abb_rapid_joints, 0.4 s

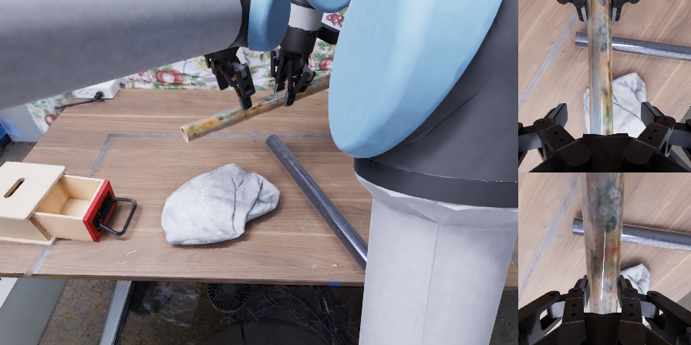R joints -177 -61 70 -93 -80 58, 652 -32 225, -12 17 -98, -82 -57 0, 31. L joints -208 -81 95 -114 -95 27, 572 76 273, 12 -16 -98, -82 -57 0, 85. Camera 18 19 621, 69 1 -72, 1 -100 0
T_ROB_R: MoveAbsJ [-176.5,-61.3,70.5,-92.8,-79.6,58.1], vmax, fine, tool0;
T_ROB_R: g_MoveTo 30.7;
T_ROB_L: MoveAbsJ [-207.5,-81.4,95.0,-113.9,-95.4,27.3], vmax, fine, tool0;
T_ROB_L: g_MoveTo 84.9;

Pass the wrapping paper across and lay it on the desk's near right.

T_ROB_R: MoveAbsJ [-176.5,-61.3,70.6,-92.8,-79.6,58.1], vmax, fine, tool0;
T_ROB_R: g_MoveTo 0.1;
T_ROB_L: MoveAbsJ [-207.4,-81.6,94.6,-113.5,-95.3,27.3], vmax, fine, tool0;
T_ROB_L: g_MoveTo 85.0;
